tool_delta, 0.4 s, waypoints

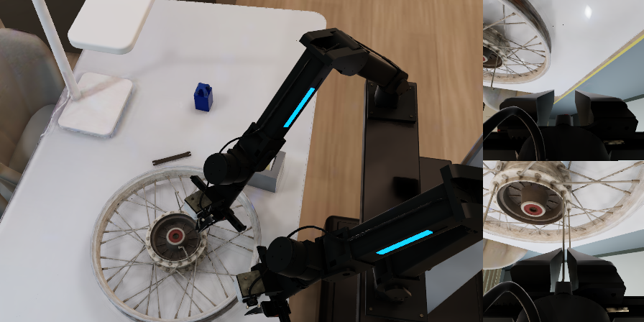R -94 1033 466, -54 71 -45, 65 1 -76, 2. L 13 979 276, -66 72 -19, 27 0 -96, 25. Camera 1218, 0 85 53, 100 0 0

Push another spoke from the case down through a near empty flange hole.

R513499512500501500498 L500500500500500500501
